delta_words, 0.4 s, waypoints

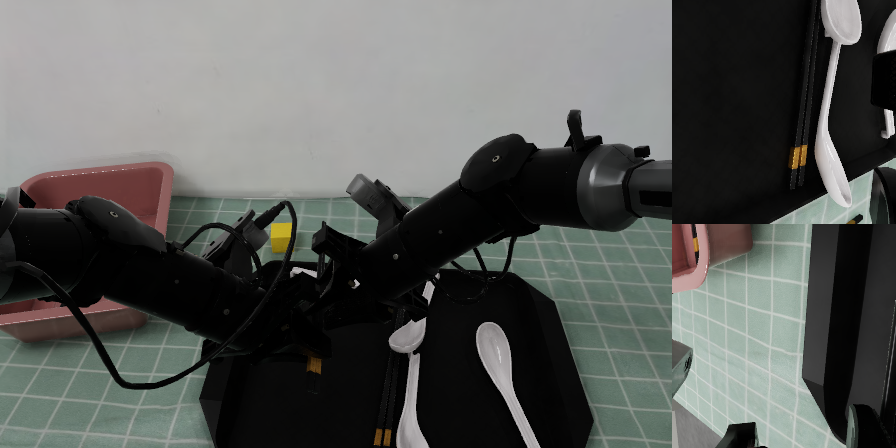R -16 400 324, -70 71 2, 71 70 -2, 25. L -24 402 279, 71 70 10, 71 -71 -3, 5. Camera 529, -1 66 75, 100 1 0

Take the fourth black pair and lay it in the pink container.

R right 10 up 10 ccw 1 open 2 L left 2 down 2 near 1 tipaway 0 close 5
